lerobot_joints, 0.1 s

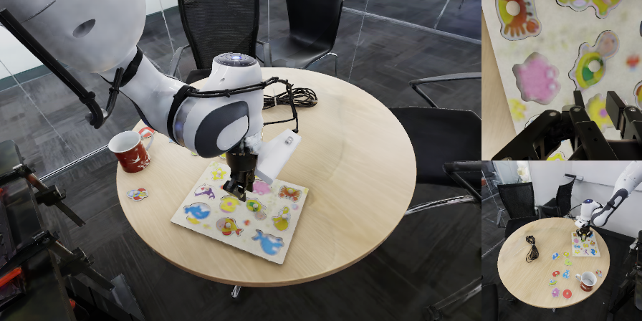R joints -38 62 19 -99 -41 152 -99, 572 -168 49, -4 -1 -100, -95 -30 4, 30. Camera 341 -493 589, 39 56 -73, 75 -65 -9
{"j1.pos": -37.6, "j2.pos": 62.4, "j3.pos": 19.3, "j4.pos": -99.1, "j5.pos": -40.5, "j6.pos": 152.1, "j7.pos": -99.0, "grip.pos": 34}

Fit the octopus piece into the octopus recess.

{"j1.pos": -27.9, "j2.pos": 62.7, "j3.pos": 19.1, "j4.pos": -96.3, "j5.pos": -36.7, "j6.pos": 152.0, "j7.pos": -81.6, "grip.pos": 34}
